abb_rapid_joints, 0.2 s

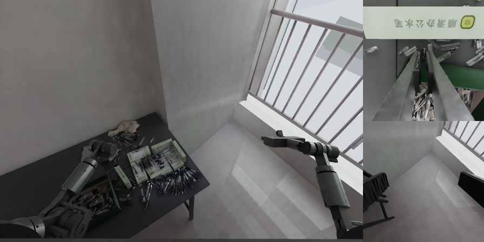R joints 107 -69 -69 -78 14 54 -10, 702 -503 236, 73 2 -68, 1 -100 -2, 96. L joints 61 86 -90 -57 3 88 33, 553 445 89, 0 0 -100, -75 -67 0, 6. Torso joints 340. Base. Camera 58 -1 1055, 70 3 -72, 1 -100 -3
T_ROB_R: MoveAbsJ [106.5,-69.5,-69.3,-77.7,14.2,53.7,-10.3], vmax, fine, tool0;
T_ROB_R: g_MoveTo 96.0;
T_ROB_L: MoveAbsJ [60.5,85.6,-89.8,-56.9,3.1,88.0,33.0], vmax, fine, tool0;
T_ROB_L: g_MoveTo 6.3;
Set_torso [340.0];
Set_base [0.0,0.0,0.0];

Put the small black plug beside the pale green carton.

T_ROB_L: MoveAbsJ [60.4,85.6,-89.8,-54.5,3.1,85.9,33.0], vmax, fine, tool0;
T_ROB_L: g_MoveTo 3.2;
